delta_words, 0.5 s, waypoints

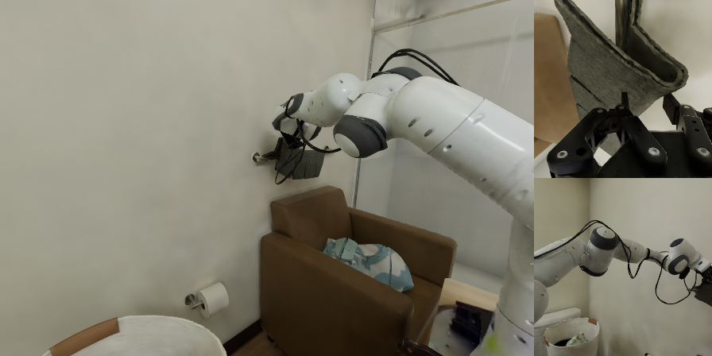R 108 106 1175, -22 57 79, -41 -79 45, 46. Camera 458, 0 24 97, 100 -1 0

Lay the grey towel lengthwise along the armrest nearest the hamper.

R right 6 down 17 away 6 tipnear 2 cw 1 tipright 1 close 1
